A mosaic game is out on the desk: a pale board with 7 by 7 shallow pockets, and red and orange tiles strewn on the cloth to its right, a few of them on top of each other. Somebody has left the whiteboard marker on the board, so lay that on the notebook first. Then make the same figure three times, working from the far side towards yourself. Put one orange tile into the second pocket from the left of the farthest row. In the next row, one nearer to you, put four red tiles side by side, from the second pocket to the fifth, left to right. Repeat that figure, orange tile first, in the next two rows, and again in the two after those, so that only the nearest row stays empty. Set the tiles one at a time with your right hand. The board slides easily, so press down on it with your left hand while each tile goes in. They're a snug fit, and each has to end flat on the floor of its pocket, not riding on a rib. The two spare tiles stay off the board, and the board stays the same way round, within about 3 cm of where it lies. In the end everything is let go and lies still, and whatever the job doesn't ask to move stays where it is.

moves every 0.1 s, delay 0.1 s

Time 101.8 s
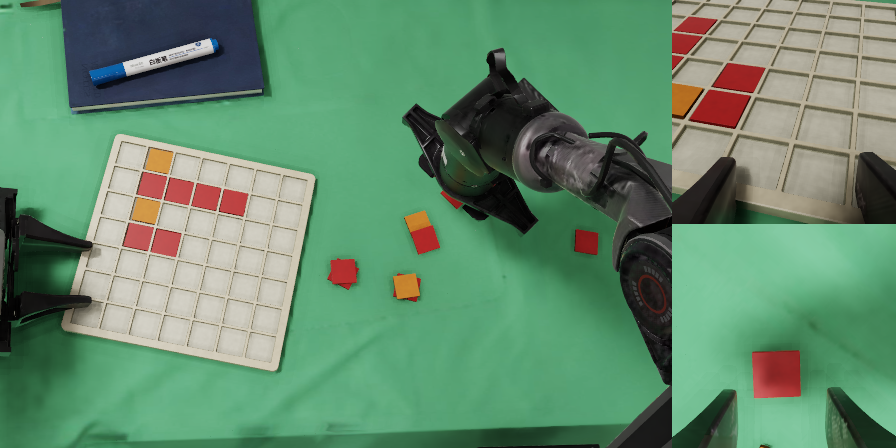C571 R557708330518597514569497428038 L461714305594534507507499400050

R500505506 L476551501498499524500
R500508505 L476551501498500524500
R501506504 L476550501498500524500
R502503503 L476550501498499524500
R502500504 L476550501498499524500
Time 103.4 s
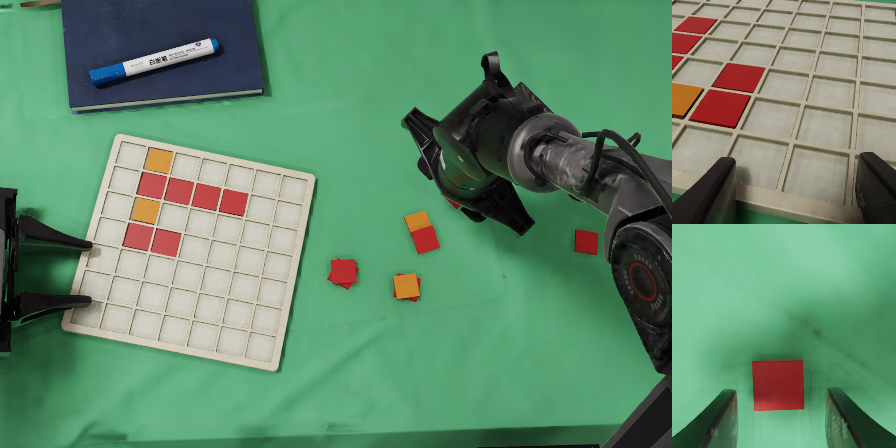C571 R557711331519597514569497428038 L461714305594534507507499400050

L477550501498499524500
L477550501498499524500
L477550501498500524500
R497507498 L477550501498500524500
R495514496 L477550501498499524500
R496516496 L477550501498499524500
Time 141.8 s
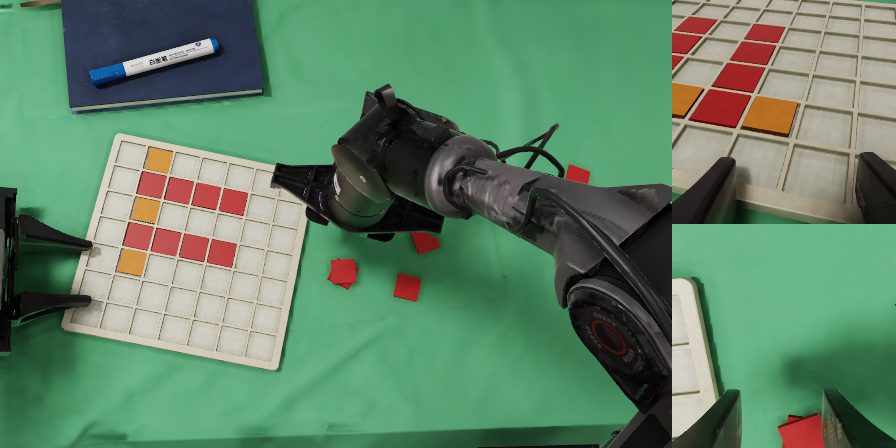C571 R532707321502600509596501473034 L461714305594534507508499400050

R574496519507501498500 L476552501499500524500
R575497519507501498500 L476551500498500524500
R575498519507501498500 L476551500498500524500
R576498520507501498500 L476552500498500524500
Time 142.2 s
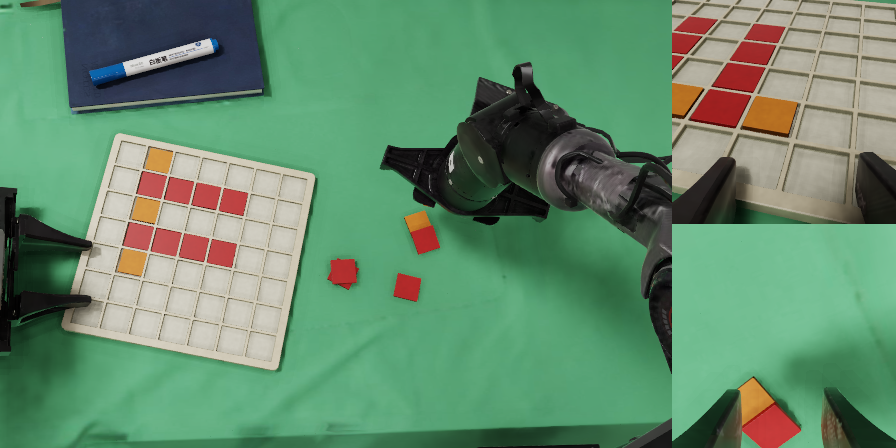C571 R556707326505599513595499469034 L461714305594534507508499400050

R575498520507501498500 L476552501499500524500
R574499520507500498500 L476551501499500524500
R563501518506500499500 L476551500498500524500
R553502519505500500500 L476551500498500524500
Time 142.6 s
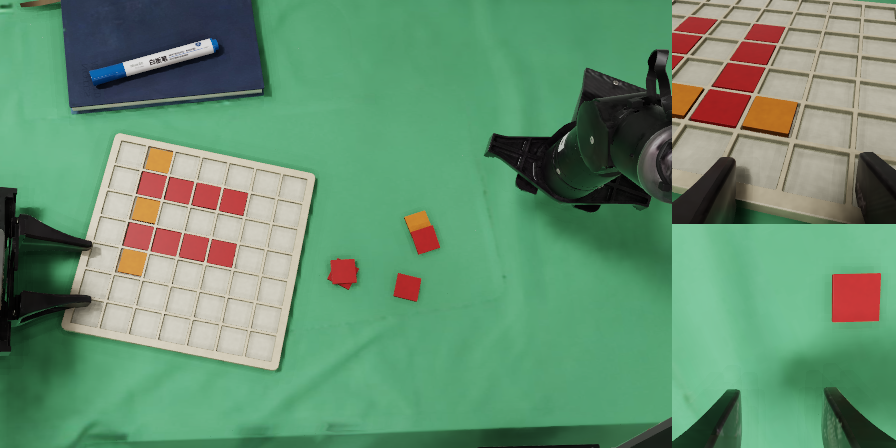C571 R585708332509598516594497467034 L461714305594534507508499400050

R531507516505500501500 L476551500498500524500
R514511514505500501500 L476551500498500524500
R502508511504500501500 L476552500499500524500
R498503510504500501500 L476552501499500524500
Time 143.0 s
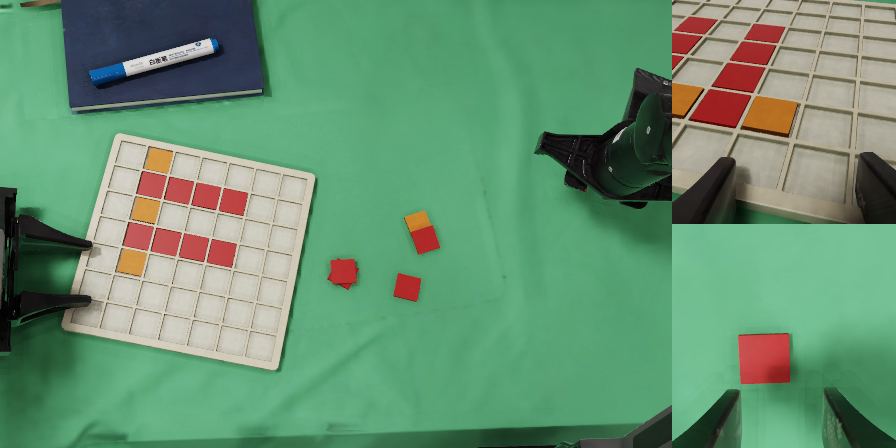C571 R593711334509598518595497468034 L461714305594534507508499400050

R497499508504500501500 L476551500498500524500
R497498508504500501500 L476551500498500524500
R497498507503501501500 L476551500498500524500
R497498507503501501500 L476552500498500524500
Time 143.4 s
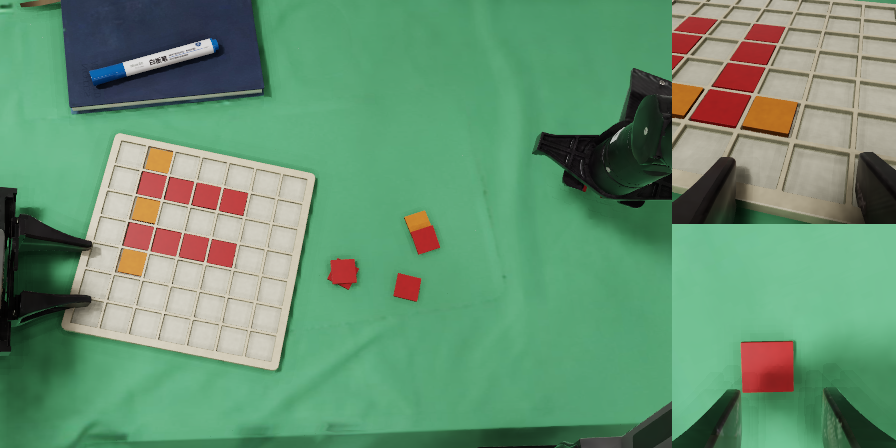C571 R593711335508598518595498468034 L461714305594534507508499400050

R497498506 L476552501498500524500
R498498505 L476551501499500524500
R499499503 L476551500498500524500
R500499502 L476551500498500524500
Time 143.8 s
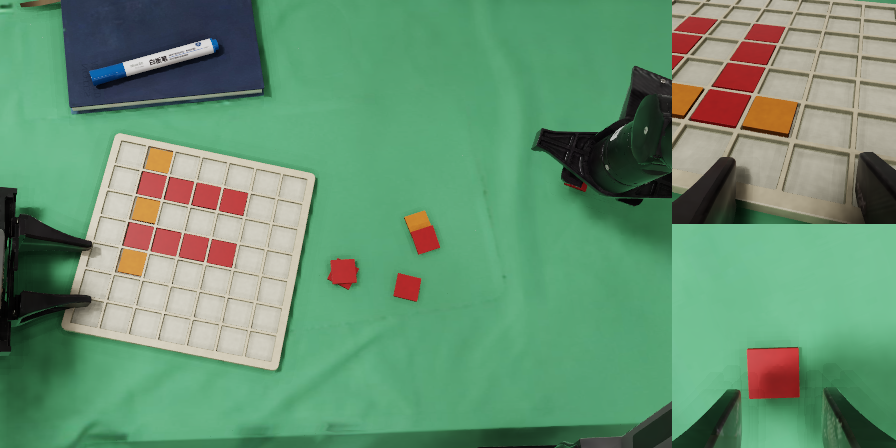C571 R593711336508598520594499467034 L461714305594534507508499400050

R500499502 L476551500498500524500
L477551500498500524500
L477551500498500524500
L477551500498500524500
L477550500498500524500
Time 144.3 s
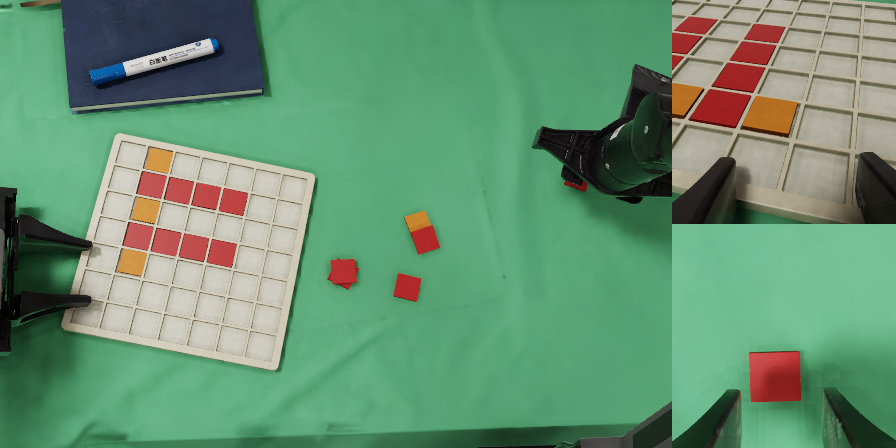C571 R593711336508598520594499467034 L461714305594534507508499400050

L477551500498500524500
R498507500 L477551500498500524500
R496514501 L477550500498500524500
R497516500 L477551500498500524500
R498516498 L477551500498500524500
R499511495 L477551500498500524500
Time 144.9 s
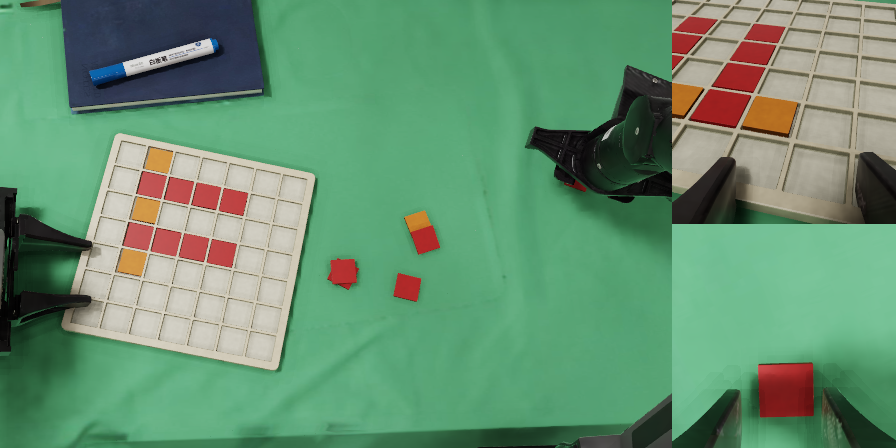C571 R592714337507597521594500467034 L461714305594534507508499400050

R499508492 L477550500498500524500
R499506491 L477550500498500524500
R499505491 L477551500498500524500
R499504492499500499485 L477551500498500524500
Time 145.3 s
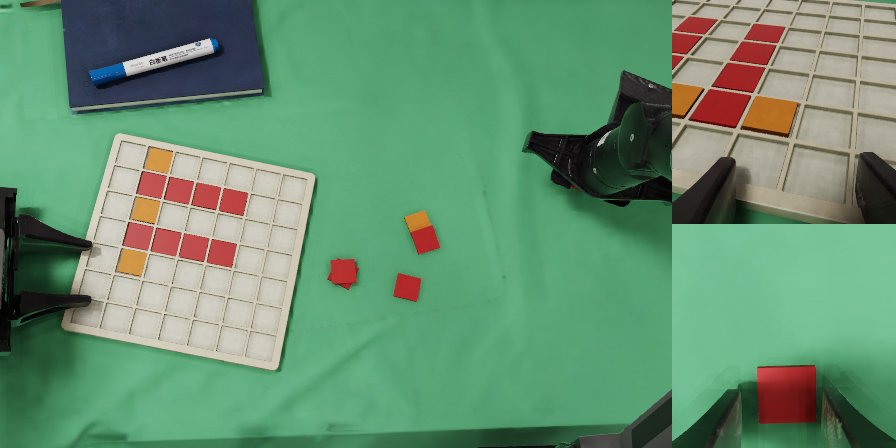C571 R592716337507597522594500467034 L461714305594534507508499400050

R499503493499500499485 L477551500498500524500
R499502494499500499493 L477550500498500524500
R499502494 L477550500498500524500
R499502494 L476551500498500524500
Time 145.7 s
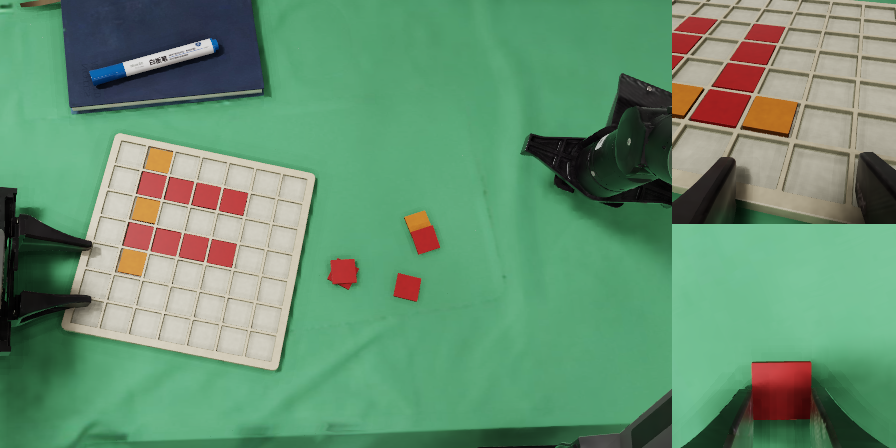C571 R592716336508597522594500467024 L461714305594534507508499400050

R499502494 L477551500498500524500
R500502494498500500506 L477551501498500524500
R500502495 L477551500498500524500
R500502496 L477551500498500524500
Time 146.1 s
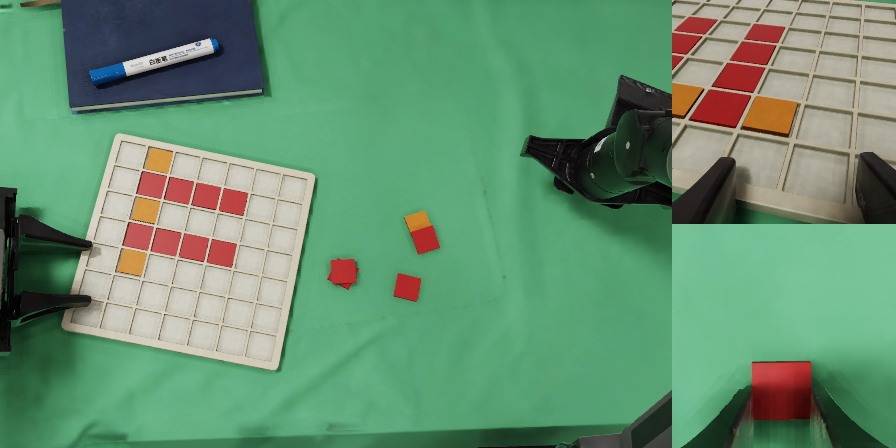C571 R592716336508597522594499467024 L461714305594534507508499400050

R500502496 L477550500499500524500
R500502496 L477550500498500524500
R500501497 L477550500498500524500
R500501498 L477550500498500524500
R500501498 L477550500498500524500
R500501498 L477550500498500524500
R500501498 L477550500498500524500
R500501498 L477550500498500524500
R500501498 L477550500498500524500
R500501498 L477550500498500524500
L477550500498500524500
L477550500498500524500
L477550500498500524500
L477550500498500524500
L477550500498500524500
R500494499 L477550500498500524500
R500487500 L477550501498500524500
R486482498500500501490 L477550500498500524500
R473478500 L477550500498500524500
R451477500505499501504 L477550500498500524500
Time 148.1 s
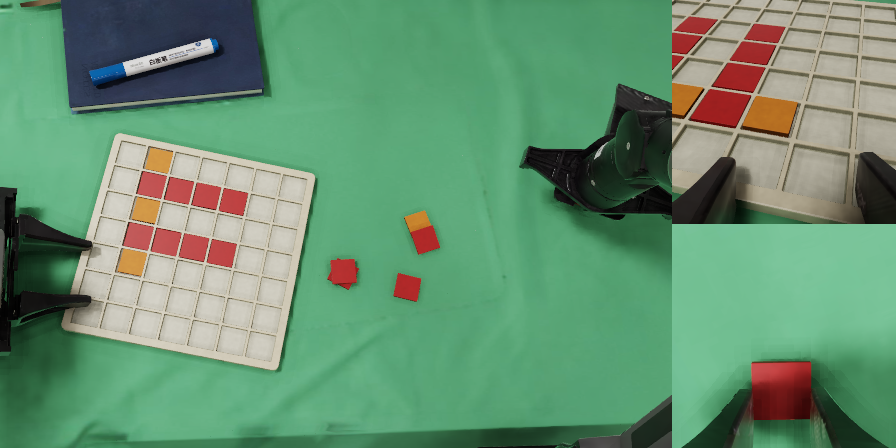C571 R590715331508599515595497468024 L461714305594534507508499400050

R436478499505500502500 L477550500498500524500
R426481495504499503500 L477550500498500524500
R422484494504499504500 L477550500498500524500
R420486493503499505500 L477550501498500524500
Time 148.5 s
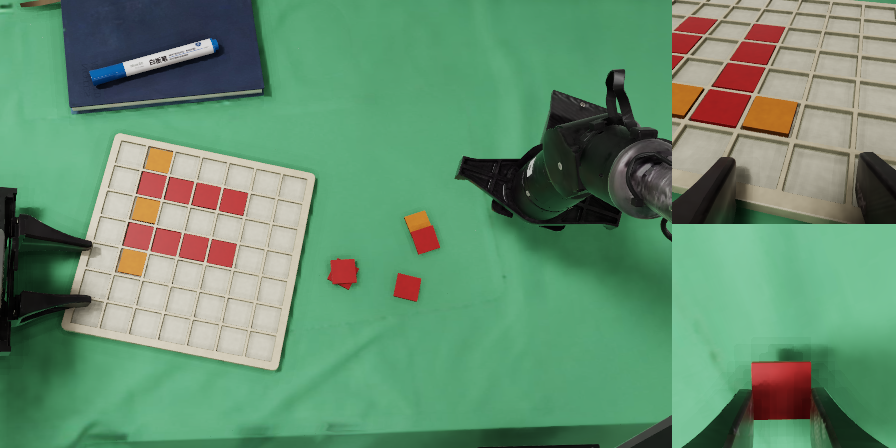C571 R569711325507599514595498470024 L461714305594534507508499400050

R419487493503498505500 L477550500498500524500
R417487492502498506500 L477550500498500524500
R414487495502498508500 L477550500498500524500
R411489494501499509500 L477550500498500524500
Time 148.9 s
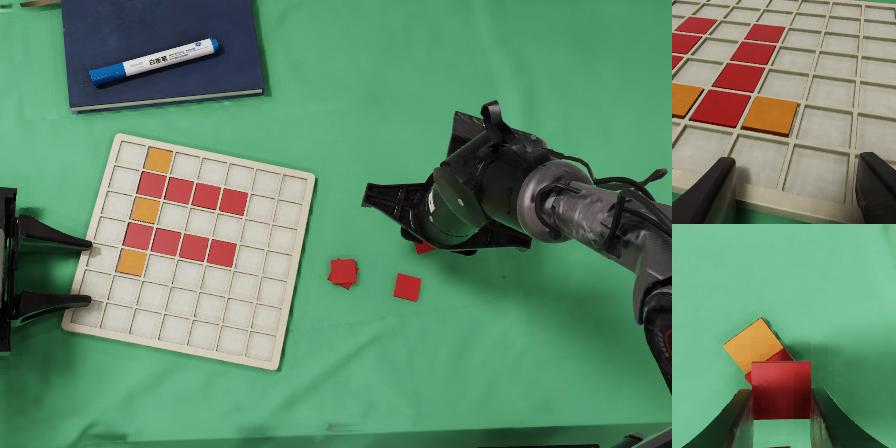C571 R545709317505599511597498475024 L461714305594534507508499400050

R409491492500499510500 L477550500498500524500
R409492490500499510500 L477550500498500524500
R408492489500499510500 L477550500498500524500
R407492488500499509500 L477549500498500524500
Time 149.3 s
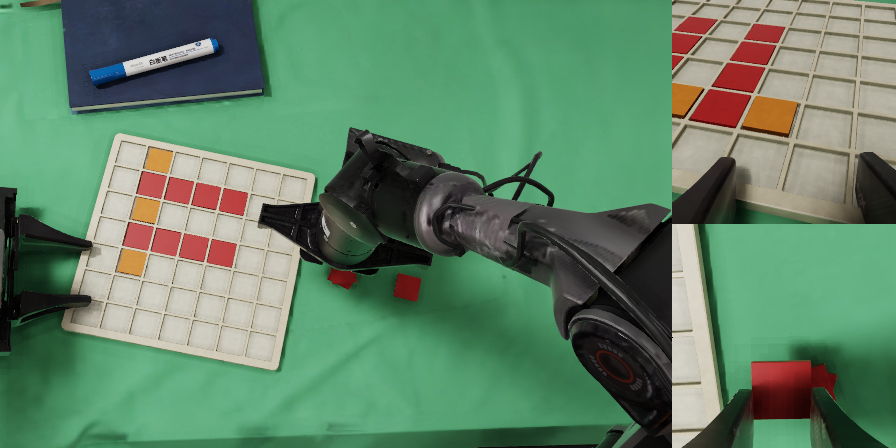C571 R520709310500600507598502479024 L461714305594534507508499400050

R407493488499500509500 L477549500498500524500
R407494487499500509500 L477550500498500524500
R407494485499500509500 L477550500498500524500
R414495486500500509500 L477549500498500524500
